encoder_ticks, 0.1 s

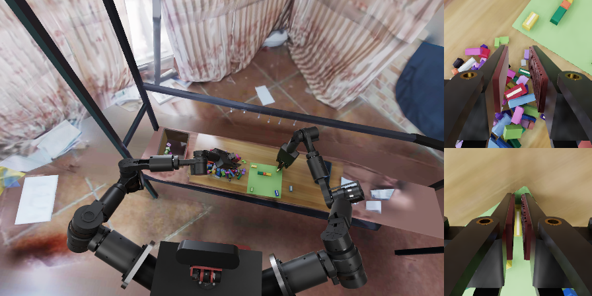R joints -56 62 87 -71 42 100 59, 561 -333 20, 0 1 -100, -60 -80 -1, 6. L joints 24 83 -29 -75 -47 58 -25, 520 -76 109, 30 -50 -81, -87 -50 -1, 20. Camera -89 -27 1435, 46 3 -89, 10 -99 2
1413,2759,3034,1237,2531,3191,2717,6,2319,2995,1714,1194,1516,2708,1761,20

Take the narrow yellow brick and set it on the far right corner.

1413,2759,3034,1237,2531,3191,2717,4,2319,2995,1714,1194,1516,2708,1761,22
